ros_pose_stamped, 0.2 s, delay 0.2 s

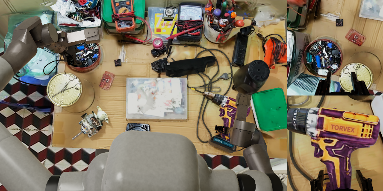R 209 -321 25, 16 -5 -99, -27 -96 0, 70. L 471 249 166, 5 -25 -97, -98 -18 0, 44. Camera 33 11 1409, 23 0 -97, -1 -100 0
right_pose: {position: {x: 0.2091, y: -0.3212, z: 0.0245}, orientation: {x: 0.987, y: -0.136, z: 0.084, w: 0.012}}
right_gripper: {position: 0.0702}
left_pose: {position: {x: 0.4706, y: 0.2489, z: 0.1657}, orientation: {x: 0.761, y: -0.636, z: 0.099, w: 0.083}}
left_gripper: {position: 0.0438}

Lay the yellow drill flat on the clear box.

right_pose: {position: {x: 0.2112, y: -0.3213, z: 0.0216}, orientation: {x: 0.987, y: -0.135, z: 0.085, w: 0.011}}
right_gripper: {position: 0.0177}
left_gripper: {position: 0.0444}
